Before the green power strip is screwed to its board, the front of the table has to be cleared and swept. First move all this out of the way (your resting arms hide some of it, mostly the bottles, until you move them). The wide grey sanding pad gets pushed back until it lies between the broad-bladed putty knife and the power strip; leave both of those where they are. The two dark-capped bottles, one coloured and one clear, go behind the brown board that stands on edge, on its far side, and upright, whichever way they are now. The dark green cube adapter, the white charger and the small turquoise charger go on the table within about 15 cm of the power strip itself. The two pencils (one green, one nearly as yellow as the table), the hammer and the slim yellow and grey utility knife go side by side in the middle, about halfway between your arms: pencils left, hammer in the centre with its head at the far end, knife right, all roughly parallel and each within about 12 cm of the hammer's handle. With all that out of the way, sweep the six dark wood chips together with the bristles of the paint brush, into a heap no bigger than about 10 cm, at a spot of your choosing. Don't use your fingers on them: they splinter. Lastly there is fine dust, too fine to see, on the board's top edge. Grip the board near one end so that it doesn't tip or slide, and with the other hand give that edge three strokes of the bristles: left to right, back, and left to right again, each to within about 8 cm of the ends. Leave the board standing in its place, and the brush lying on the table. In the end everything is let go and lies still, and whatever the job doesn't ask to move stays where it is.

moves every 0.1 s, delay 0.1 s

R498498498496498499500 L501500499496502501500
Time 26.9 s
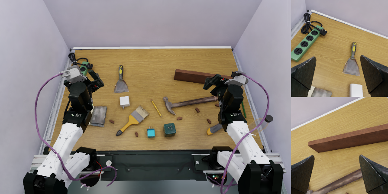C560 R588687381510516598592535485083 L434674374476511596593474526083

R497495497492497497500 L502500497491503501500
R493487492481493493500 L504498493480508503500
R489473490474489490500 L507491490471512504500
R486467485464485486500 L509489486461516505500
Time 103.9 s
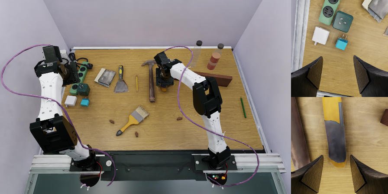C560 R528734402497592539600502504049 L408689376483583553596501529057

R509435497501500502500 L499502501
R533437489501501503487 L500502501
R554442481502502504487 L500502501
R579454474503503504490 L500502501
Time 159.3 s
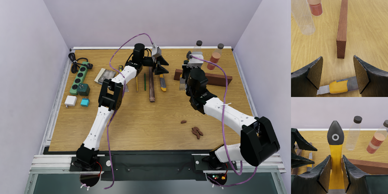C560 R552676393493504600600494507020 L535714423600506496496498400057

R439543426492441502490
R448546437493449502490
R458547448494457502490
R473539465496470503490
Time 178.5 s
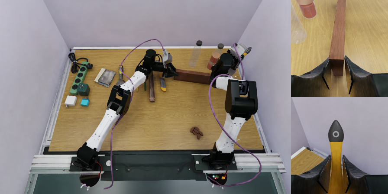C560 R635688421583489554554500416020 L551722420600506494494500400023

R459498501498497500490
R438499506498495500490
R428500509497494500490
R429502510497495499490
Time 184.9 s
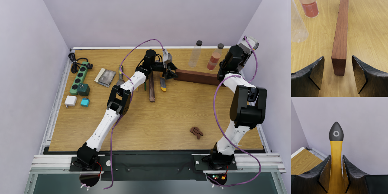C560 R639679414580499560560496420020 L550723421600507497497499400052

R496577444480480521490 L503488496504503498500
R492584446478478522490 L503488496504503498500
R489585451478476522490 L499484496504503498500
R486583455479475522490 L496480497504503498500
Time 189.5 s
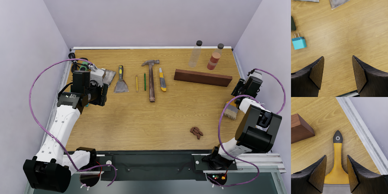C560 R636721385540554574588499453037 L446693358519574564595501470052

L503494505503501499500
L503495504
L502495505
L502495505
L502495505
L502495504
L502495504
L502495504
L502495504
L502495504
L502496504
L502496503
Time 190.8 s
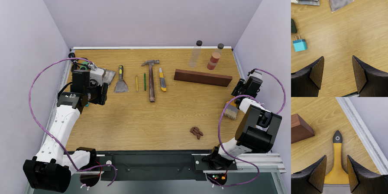C560 R636721385540554574588499453037 L446692359520573566595501470052

done
